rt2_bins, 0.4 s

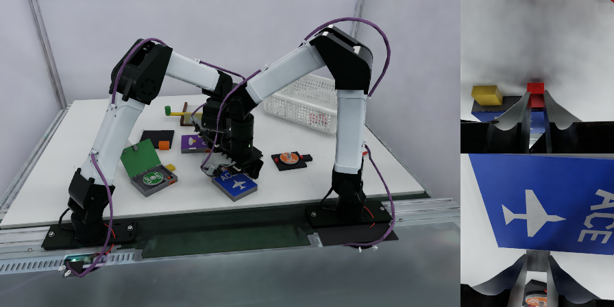R 159 -90 29, 0 0 -100, 86 51 0, 22. L 236 -28 16, -6 -2 -100, 50 -86 -1, 15. Camera -575 52 607, 82 -9 -56, -11 -99 0

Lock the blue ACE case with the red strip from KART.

0 128 128 128 128 127 127 255 128 127 128 130 125 129 255
